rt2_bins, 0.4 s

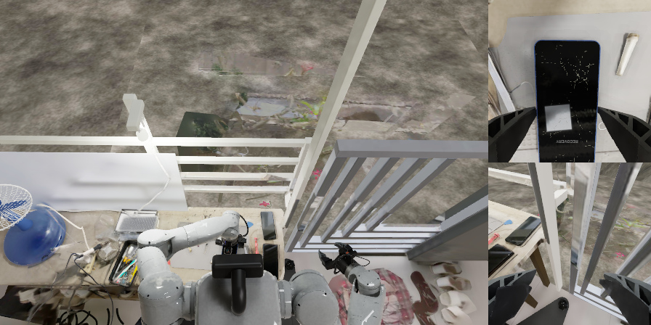R 248 -406 146, 74 31 -60, 39 -92 -1, 79. L 306 29 28, -6 2 -100, 15 99 1, 71. Camera -107 4 1465, 52 -3 -85, -2 -100 2

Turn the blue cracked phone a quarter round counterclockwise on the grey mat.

0 128 128 128 128 128 128 0 139 129 141 127 127 191 78
